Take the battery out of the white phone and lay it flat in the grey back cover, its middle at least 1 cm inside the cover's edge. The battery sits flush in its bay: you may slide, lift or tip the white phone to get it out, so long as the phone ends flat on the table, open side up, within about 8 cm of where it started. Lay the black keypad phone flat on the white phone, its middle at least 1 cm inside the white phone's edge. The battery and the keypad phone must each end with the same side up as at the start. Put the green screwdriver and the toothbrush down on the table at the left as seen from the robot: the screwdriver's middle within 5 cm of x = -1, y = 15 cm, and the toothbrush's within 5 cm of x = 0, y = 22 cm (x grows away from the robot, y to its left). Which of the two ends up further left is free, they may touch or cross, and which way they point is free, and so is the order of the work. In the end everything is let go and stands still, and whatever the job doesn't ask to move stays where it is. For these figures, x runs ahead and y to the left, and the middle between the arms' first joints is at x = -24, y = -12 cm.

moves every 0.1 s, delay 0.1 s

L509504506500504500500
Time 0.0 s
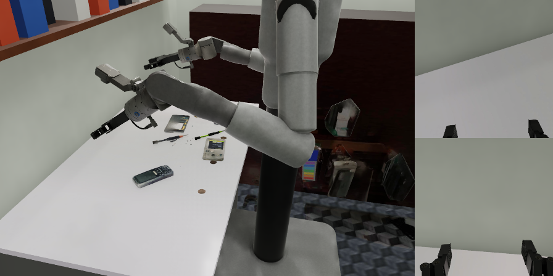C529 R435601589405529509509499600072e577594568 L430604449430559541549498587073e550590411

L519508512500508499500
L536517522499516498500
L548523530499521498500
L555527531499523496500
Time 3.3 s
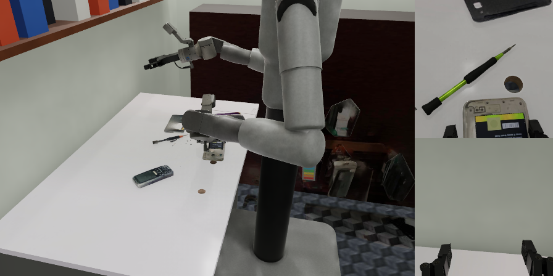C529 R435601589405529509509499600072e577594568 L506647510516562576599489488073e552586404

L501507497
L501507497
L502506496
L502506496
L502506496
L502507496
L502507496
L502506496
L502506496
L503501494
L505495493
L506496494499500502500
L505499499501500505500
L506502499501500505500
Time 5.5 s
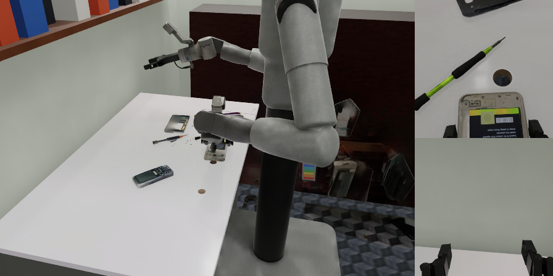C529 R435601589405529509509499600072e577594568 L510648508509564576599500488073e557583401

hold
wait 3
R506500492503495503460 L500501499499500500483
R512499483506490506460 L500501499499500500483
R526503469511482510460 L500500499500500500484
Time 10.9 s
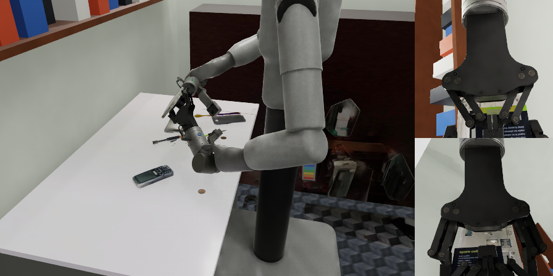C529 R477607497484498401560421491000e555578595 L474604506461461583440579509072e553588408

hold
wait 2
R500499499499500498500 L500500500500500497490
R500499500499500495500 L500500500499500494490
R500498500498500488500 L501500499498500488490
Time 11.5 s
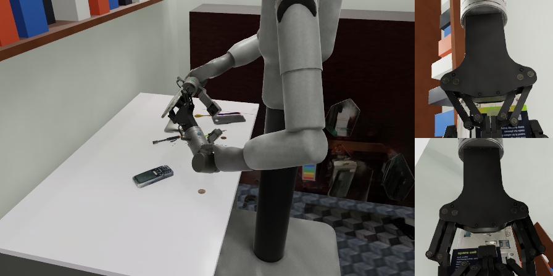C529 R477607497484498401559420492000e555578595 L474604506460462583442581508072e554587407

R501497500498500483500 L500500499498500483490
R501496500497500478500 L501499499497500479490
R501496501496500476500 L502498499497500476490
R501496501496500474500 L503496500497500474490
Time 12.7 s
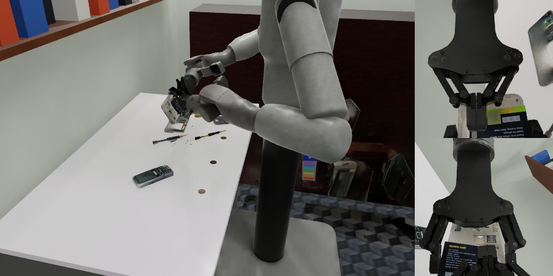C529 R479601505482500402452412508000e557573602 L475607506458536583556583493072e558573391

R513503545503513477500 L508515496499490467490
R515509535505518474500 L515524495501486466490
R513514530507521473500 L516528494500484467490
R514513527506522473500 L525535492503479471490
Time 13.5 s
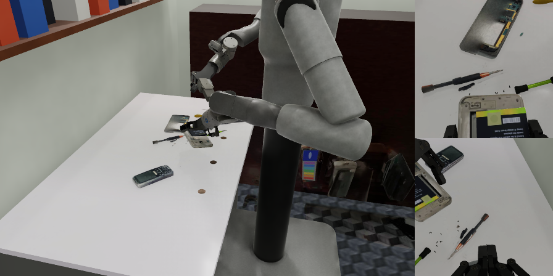C529 R485610534445544429417464542000e580546622 L491633499461562568590511542072e576579404

R519536484513515471500 L522542493503486491490
R519535474512514471500 L510526497501494496490
R518536472512513471500 L505514499
R512525476509509479500 L501504500
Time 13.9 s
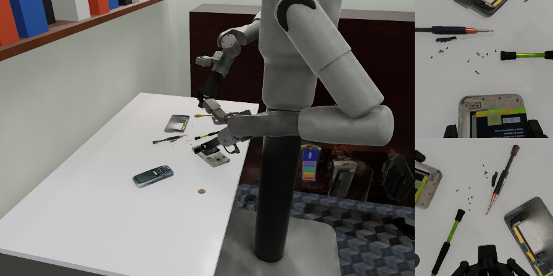C529 R493627531458579455419491559000e574554619 L498647497457564563582500557072e588577411

R506516482505506487500
R501508492502503494500
R500502496
R500500500
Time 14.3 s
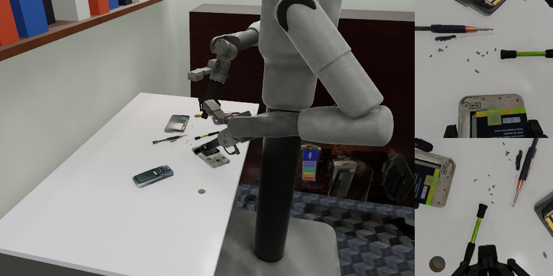C529 R496634525470588464423500564000e567567611 L498647497457564563582500557072e588577411

hold
hold
R500499499500500500540 L500503500498500502514
R500499499500500500540 L500506500497500504500
R500499499500500500540 L500505499498500502500
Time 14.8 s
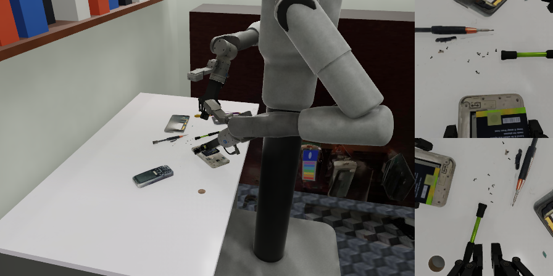C529 R496634526470588464423500564019e567567611 L498647497455564562582502557072e588577411

R500500499500500500540 L500504497
R500499499499500500528e494493504 L498504495
R500499499499500500515e493491505 L497504494
R499500502 L498502495
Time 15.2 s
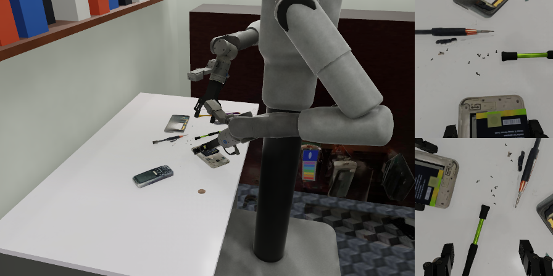C529 R496634525470588463423501564069e566566611 L497648497454563563582503557073e588577411

L499501496500499498500
L500498496501499497500
Re494493504 L500494497
Re493492505 L499487499
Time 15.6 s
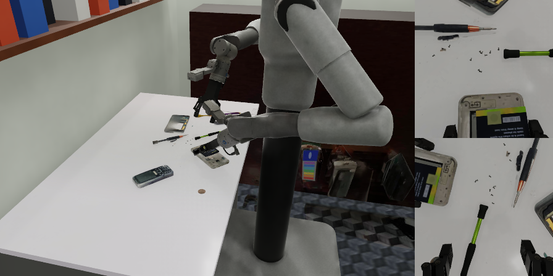C529 R496634525470588463423500564070e565565612 L497647496456564563582500558073e588577411

R499500502 L499483500
L484479487499504500500
L469477474498508500500
L459482468493517504500
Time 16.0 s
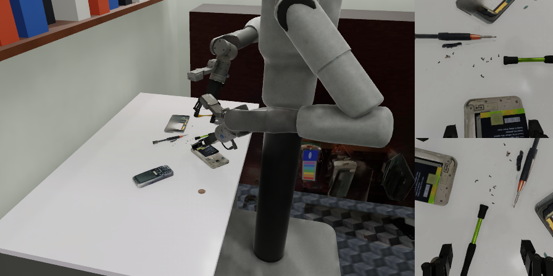C529 R496634525470588463423500564070e563563613 L495641493460565564584498554073e584576407

Re493492504 L463490471490526504500
Re492491504 L463496471487530504500
R498500502 L462497472487531505500
R502501493502502499500 L464498473488532505500
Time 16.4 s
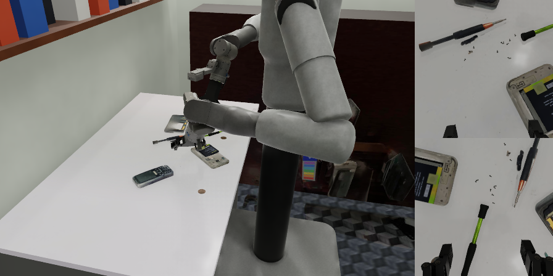C529 R496634525470588463423500564070e561562613 L483637482483573566598506518073e559576394

R505502484503505497500 L464499472487532505500
R511503463503508495500e489539465 L463498472487532504500
R514505451504511493500e487550447 L464497473488532504500e435483507
R517506443505511492500 L463497474488531504500e437478510
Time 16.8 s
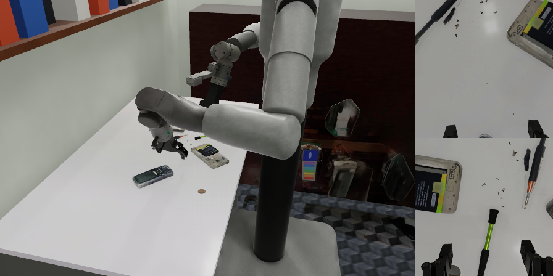C529 R498635518471591472430499572070e558570605 L471638472510583554594510468073e531570392

R518506440506512491500e470536435 L464497472487532504500
R516505448505510493500e442501459 L464497474488531504500
R512503461505507495500e426474477 L464497471487530504500
R499500487505501500500 L472497476489523504500
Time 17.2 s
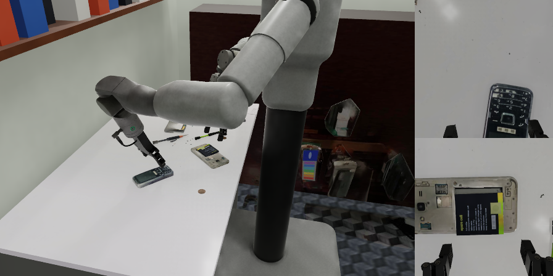C529 R505638499478596481443503582070e546579588 L459638462527591532568505427073e507558396

R494499500503499502500 L478496483492515503500
Re490491502 L490498492497507501500
Re492492502 L495498497
R498499499
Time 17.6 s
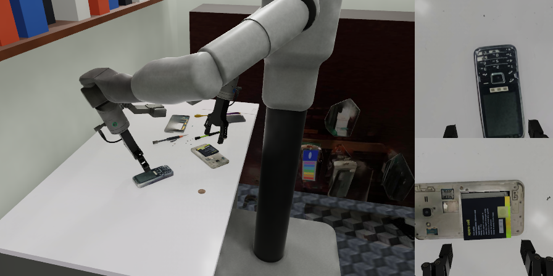C529 R504638497477596485443500582070e535573586 L452637457529594518553500415073e496548401

hold
hold
hold
hold
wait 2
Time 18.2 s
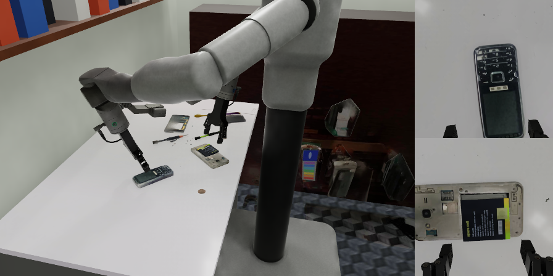C529 R504638497477596485443500582070e533572586 L452637456529594518553500415073e496548401

hold
R497509499501500498500
R494519497503500496500
R493523498503500496500e484492489
R495523498502500497500e483490491
R495516502
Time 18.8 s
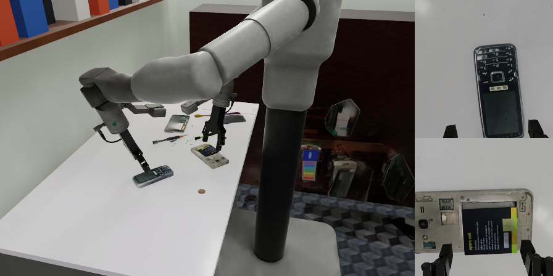C529 R503645496482598487443501582070e530572583 L452637456529594518553500415073e496548401

R498510501
R500505500
R501504501e495496500
R502504502e496495500
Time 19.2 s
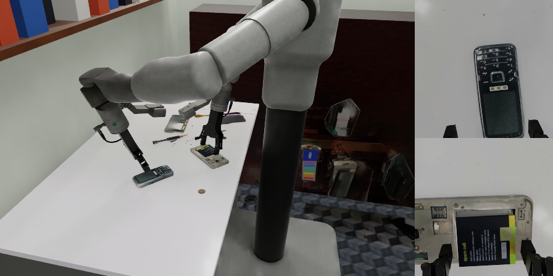C529 R501648495482597487443500582071e528570582 L452637456529594518553500415073e496548401

R502504503
R502504503
R502504503
R502504503
R502504503
R502504503
R502504503
R502504503
R503504503
R502504503
R502502503501501499469
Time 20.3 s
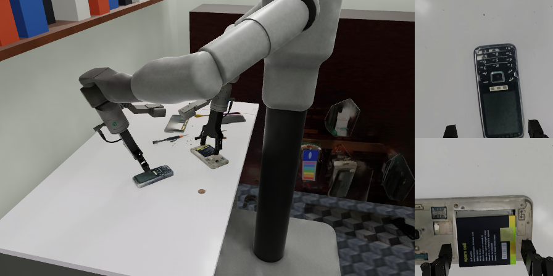C529 R501648495482597487443500582071e527569581 L452637456529594518553500415073e496548401

R502501503501501499469
R500500500500500500479
R500500500500500500483
R500500500500500500483
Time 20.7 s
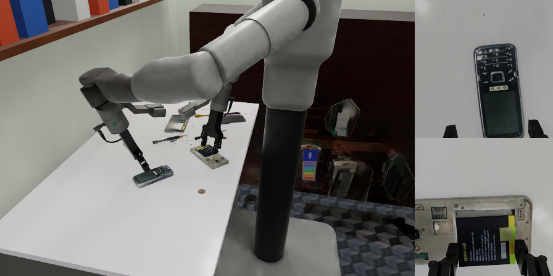C529 R501647495482597487443500582058e527568582 L452637456529594518553500415073e496548401

R500500501500500500483
R502492505500498500490
R503483510500497500490
R506478530500489500490
R510478547499481501490e507460552
R512487561499474502490e517451561
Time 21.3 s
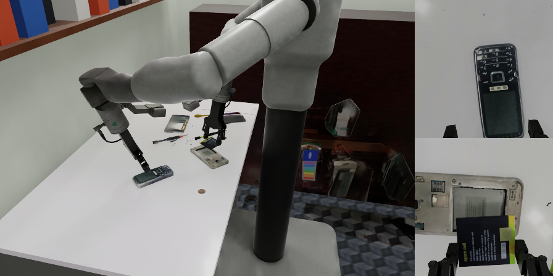C529 R504641502484597484433501574058e528563590 L452637456529594518553500415073e496548401

R514494566500469501490
R518499571501467500490
R519499575500464500490e524425543
R522499583500460500490e530423538
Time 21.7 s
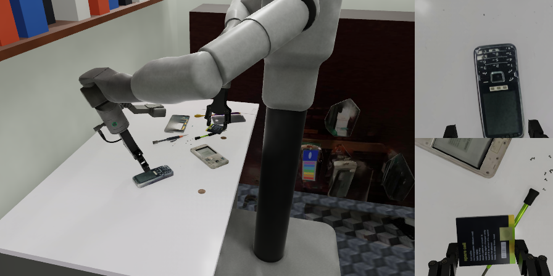C529 R509639523489596476410501543058e536544610 L452637456529594518553500415073e496548401

R525498592501457500490e542432534
R528499595502457499490e552449530
R529501594502460499490e556468524
R521503574502474499490e547486517
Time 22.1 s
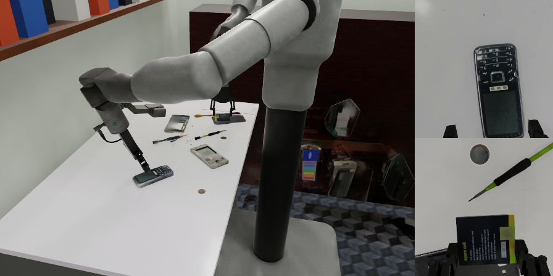C529 R516639550502596471400499492058e548525621 L452637456529594518553500415073e496548401

R511504547502490499490
R503501517500496500490
R500500505e507503502
Re505503501
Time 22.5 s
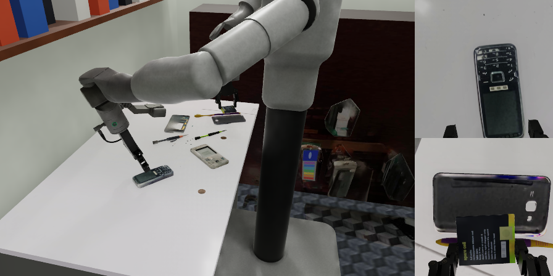C529 R520640567507596474403501474058e559522624 L452637456529594518553500415073e496548401

hold
hold
hold
R501506492500503500490
R501511483499505501490
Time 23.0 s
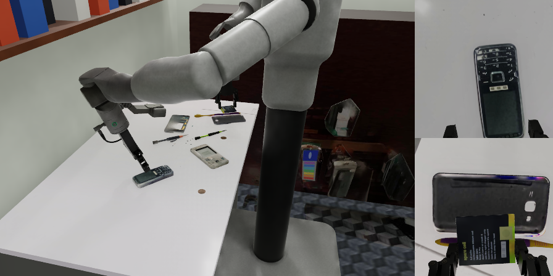C529 R520640567507596474403500475058e559523624 L452637456529594518553500415073e496548401

R503517477499504500490
R504520479499504499490e491522496
R503516488e498520498
R504511495
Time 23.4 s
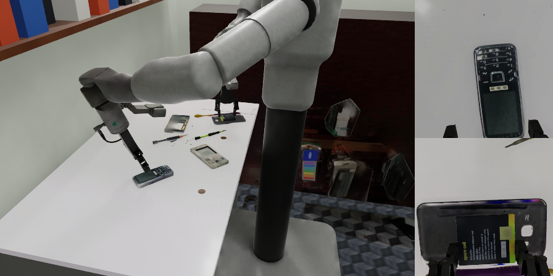C529 R520647560505596473402500482058e555528623 L452637456529594518553500415073e496548401

R501505499
R501502499
R501501500
hold
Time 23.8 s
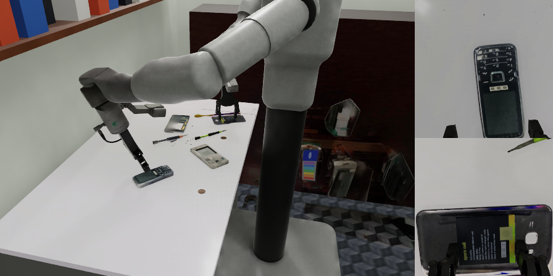C529 R521648559505596472402500482058e555530623 L452637456529594518553500415073e496548401

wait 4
R501501500500500500514 L508506501
R501501500500500500511 L516512503500498500500
R500501500500500500508 L522522503
L523528502499498499500e502498497
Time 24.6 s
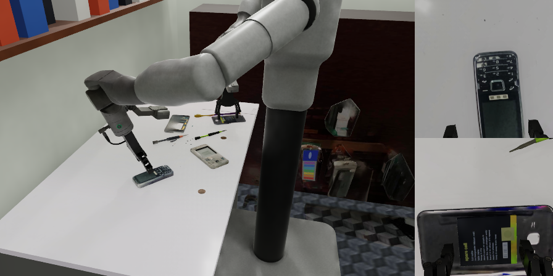C529 R521649559505596473402500482068e556530623 L455640457528594519555501416073e498548400

R500492500500501501500 L516523501e497495501
R500483500499503501500 L506515497
R499479501496513503500 L500507500
R497480503493522505500 L501503500
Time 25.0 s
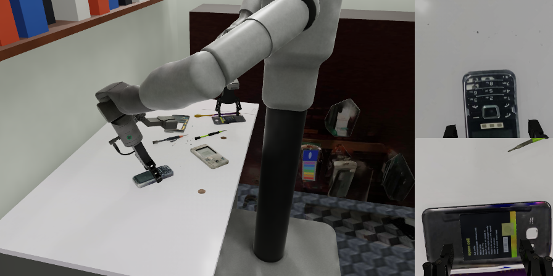C529 R521645559502596471401498487068e560529624 L460647458528594519556500417073e497548400

R500487506491529506500 L502501500
R501492507490533507500 L502501500e495492502
R503495508490534506500 L501501500e494490502
R504495507489534506500 L500500498
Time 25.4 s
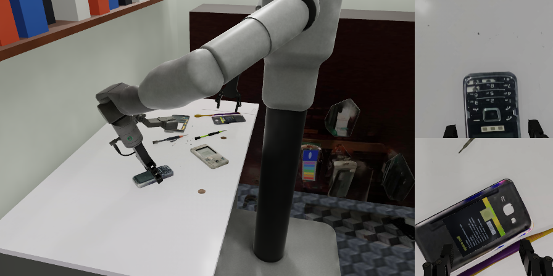C529 R519640562478590463405489531068e579526626 L460648458529594520557500418073e497547400

R505496507489534506500
R506497507490534506500
R505497507490533506500
R506497506489533505500 Le496493502
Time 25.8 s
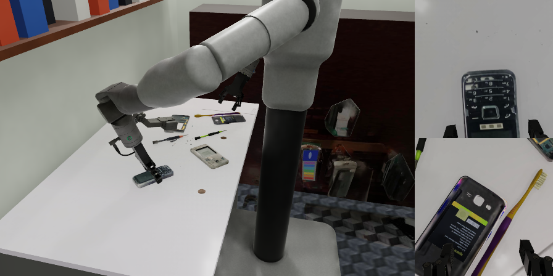C529 R519638566450581469434488574068e589524625 L460648458529594519556500417073e496545401

R505497506489533505500 Le495492502
R505497505489532506500
R506499501492523504500
R506501499494515502500
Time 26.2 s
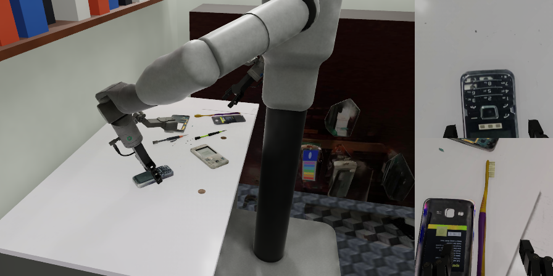C529 R519636570431572486477496597068e588526625 L460648457529594519556500417073e495543401

R502499498496508501500e500507500
R502501498e505503499
R503501499
hold
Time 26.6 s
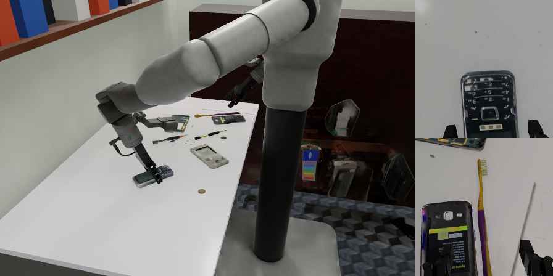C529 R520636569429570490487500599068e586528625 L460648458529594519556500417073e495543401

hold
R499499501
R498499501
R499499500
hold
L500500500500500500468
L500500500500500500468
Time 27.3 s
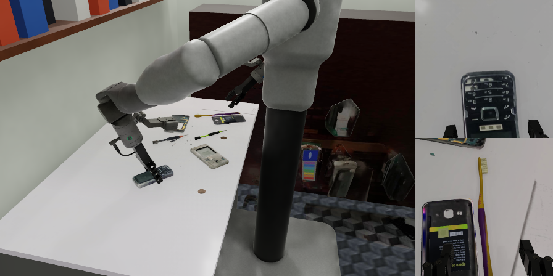C529 R520636569430570490487501599068e586528625 L460648458529594519556500417067e495543401

L500500500500500500479
L500500500500500500486
L500500500500500500486
L500500500500500500486
L504494503500498500490
L508487506500495500490
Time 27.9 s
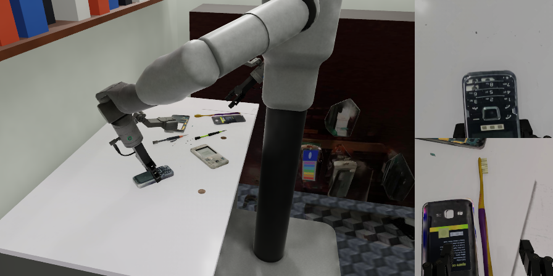C529 R520636569430570490487501599068e586528625 L461648458529594519557499418055e495543400

L518482514500485500490
L527480521500477500490
L532487523501472500490
L532495522501468500490
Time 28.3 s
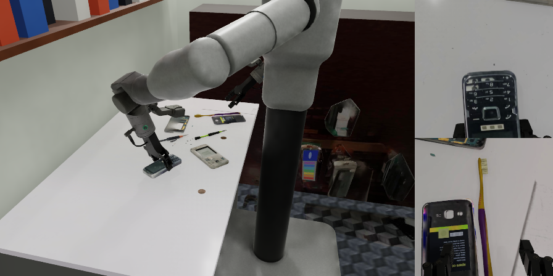C529 R520636569430570490487501599068e586528625 L468641465522594526577500436055e500541394

L532499520500467500490
L532499520500467499490
L532500520500467499490
L532500519500467500490
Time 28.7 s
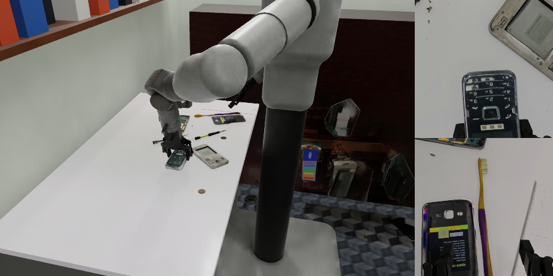C529 R520636569430570490487501599068e586528625 L480641474506594534598500482055e508542388

L533500520500467499490
L534500520500467499490
L536503524500469499490
L540506526500468499490e523553516
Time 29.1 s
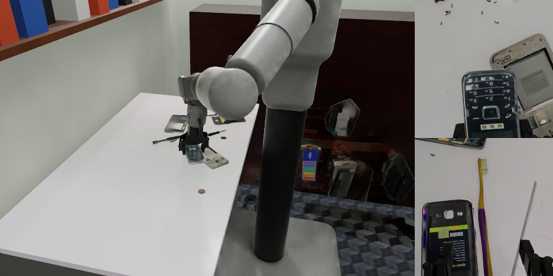C529 R520636569430570490487501599068e586528625 L490641482489594533596501529055e513552388

L538510522500475499490e520548517
L534514518500481498490e517539517
L522512510500492497490
L506509502
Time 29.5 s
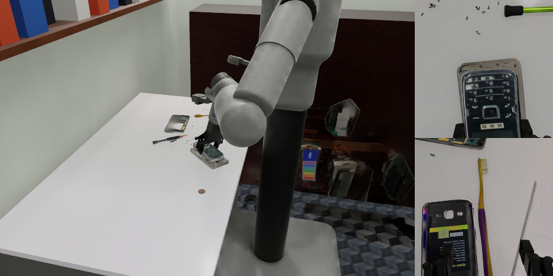C529 R520636569430570490487501599068e586528625 L502644489481594529584500555055e519566394

L499505498
L500502499
hold
hold
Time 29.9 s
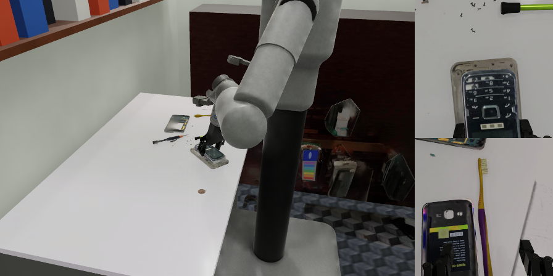C529 R520636569430570490487501599068e586528625 L502646489481594529583500556055e519567394

L500501500500500500514
L500501500500500500512
L500500500500500500509
hold
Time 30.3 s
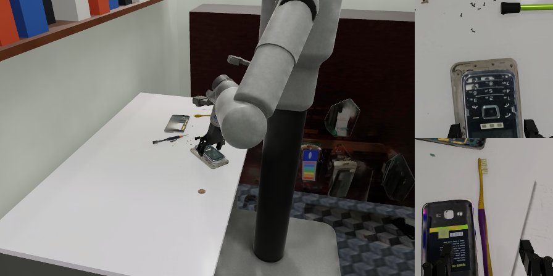C529 R520636569430570490487501599068e586528625 L502646489481594529583500556065e519567394

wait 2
L501493501500502500500
L501485502500503500500
L498480511500513501500
L497479519500522501500
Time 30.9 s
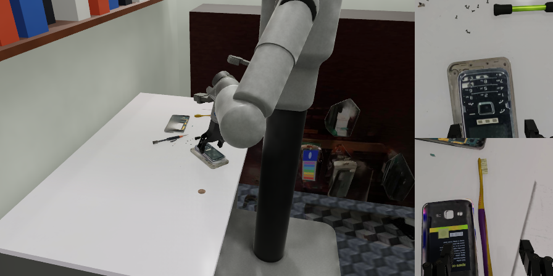C529 R520636569430570490487501599068e586528625 L503642490484594529586499551065e517566395

L496485526501529501500
L495491528501533501500e454476522
L495496526500534501500e446467528
L492497526499534503500
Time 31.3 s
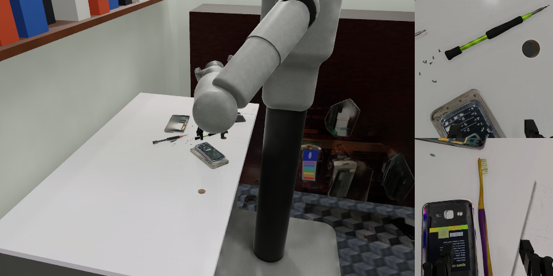C529 R520636569430570490487501599068e586528625 L504637501499594535600498509065e504561402

L493498526499534502500
L493498527500535502500
L492499525499535502500
L493500525499534502500
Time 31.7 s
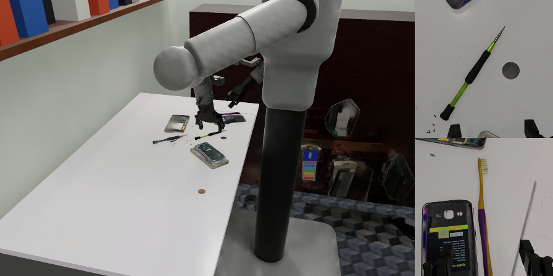C529 R520636569430570490487501599068e586528625 L504636513516593532591499458065e486547419

L492500526499533502500
L493500525499533502500
L493500520500524502500
L494500513500515502500
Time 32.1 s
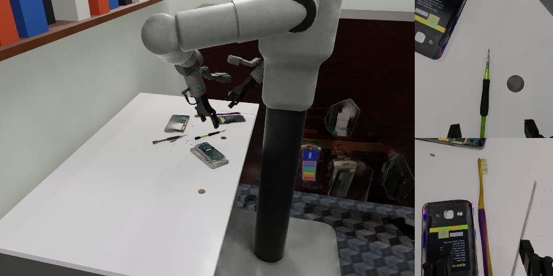C529 R520636569430570490487501599068e586528625 L503636523528594521561499421065e479537438

L497500506499508501500
L498500502
L498500500e501504498
Le501504496
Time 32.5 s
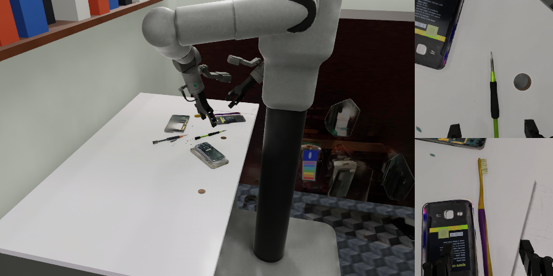C529 R520636569430570490487501599068e586528625 L502636526529594517552499415065e478536444

hold
hold
hold
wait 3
L502504500500500500461
